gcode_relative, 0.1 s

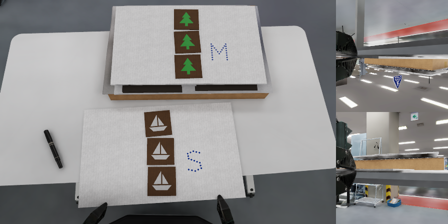R 204 -186 3, 96 29 0, 1 0 -100, 3. L 178 177 3, 78 -62 0, 0 0 100, 3. Camera 168 -16 867, 36 0 -93, 1 -100 1

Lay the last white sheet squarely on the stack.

T1 G91 G1 X0.0 Y0.0 Z0.0 A0.0 B0.0 C0.0 S0.0
T2 G91 G1 X0.6 Y-0.1 Z2.2 A0.0 B0.0 C0.0 S0.0
